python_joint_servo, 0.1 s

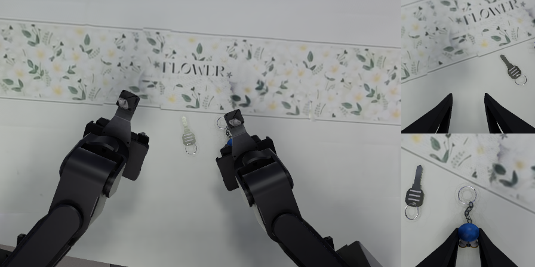R joints -21 11 42 -95 -17 -22 78, 430 -43 19, 40 17 -90, 36 -93 -1, 25. L joints 28 -29 -41 102 36 19 -78, 455 150 76, 41 -18 -89, -41 -91 0, 41. Camera 395 41 778, 8 -2 -100, -2 -100 2
right.servo_j([-0.360, 0.186, 0.732, -1.660, -0.305, -0.381, 1.360])
right.gripper.move(0.025)
left.servo_j([0.493, -0.506, -0.719, 1.782, 0.635, 0.326, -1.358])
left.gripper.move(0.041)

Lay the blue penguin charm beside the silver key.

right.servo_j([-0.372, 0.199, 0.767, -1.635, -0.330, -0.408, 1.339])
right.gripper.move(0.018)
left.gripper.move(0.043)
